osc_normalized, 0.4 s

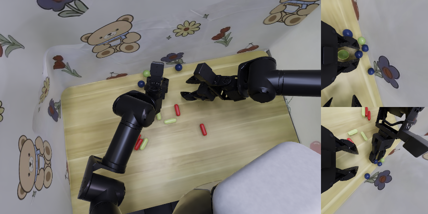R 449 -43 74, 39 47 -79, 77 -64 0, 48. L 533 54 20, 61 -22 -76, -34 -94 -1, 38. Camera 197 125 956, 21 -5 -98, -22 -97 0

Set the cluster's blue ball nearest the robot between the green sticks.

[0.000, 0.000, 0.000, 0.000, 0.000, 0.000, -0.05, -0.004, -0.009, 0.000, 0.001, 0.000, 0.004, 1.00]
